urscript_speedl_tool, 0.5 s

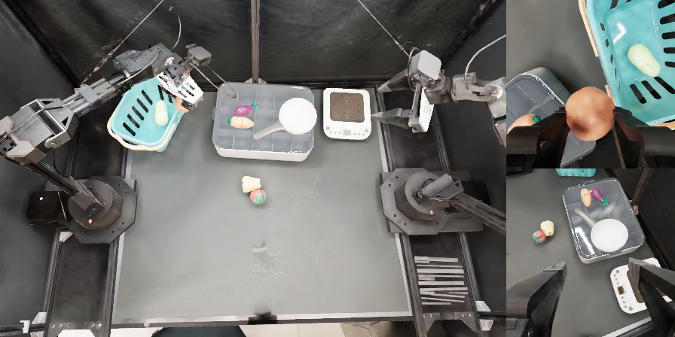R 281 698 416, -74 62 25, 30 -3 95, 71. L -198 885 527, 4 100 4, -76 0 65, 46. Camera 1069, 0 94 35, 100 0 0

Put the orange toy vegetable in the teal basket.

speedl(in_tool([0.000, 0.000, 0.000, 0.00, 0.00, 0.00]), a=5) # right
rq_move(0) # right
speedl(in_tool([0.004, 0.126, -0.004, -0.01, 0.05, -0.08]), a=5) # left
rq_move(109) # left
